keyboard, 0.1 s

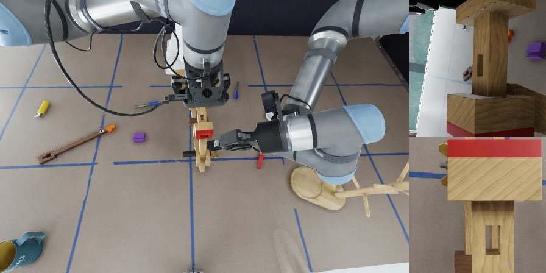R 6 410 304, -1 99 12, -99 0 -10, 67. L 43 412 163, -89 46 1, 45 87 17, 22. Camera 703, 4 91 41, 100 -5 0

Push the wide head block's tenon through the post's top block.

R> x40
